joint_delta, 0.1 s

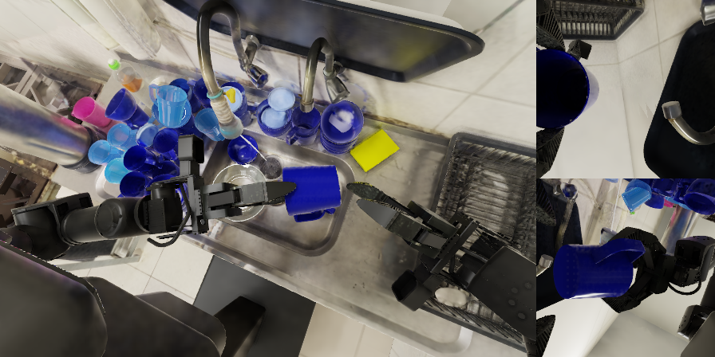R joints 12 -68 -1 -105 75 -48 -63, 323 -190 464, 12 96 23, -42 -16 89, 95. L joints -2 38 -49 -142 104 0 16, 295 -134 462, 47 -88 5, -14 -2 99, 81. Camera 217 -174 866, 18 24 -95, 37 -92 -16

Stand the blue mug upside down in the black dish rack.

R520502479477481508522499 L486481498504502502518485
